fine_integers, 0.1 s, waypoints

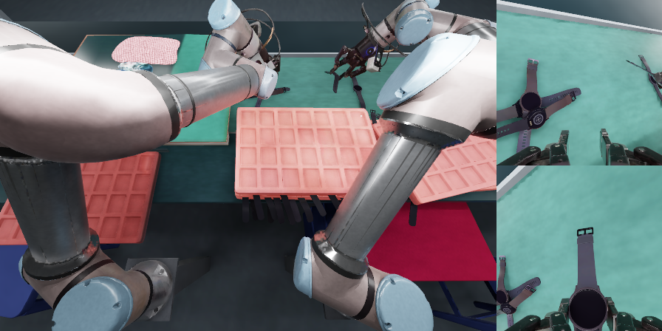R 797 -391 97, 5 46 -89, -34 -83 -45, 42. L 735 -98 145, 26 -52 -81, -29 -84 45, 36. Camera 120 0 649, 40 0 -91, -1 -100 0
79657,-39079,9690,-26178,4829,436,4226,73452,-9811,14461,25621,-2847,4545,3647

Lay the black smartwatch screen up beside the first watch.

80525,-41002,8451,-27643,3661,-1089,245,73963,-8588,13000,26597,-5708,5313,3691
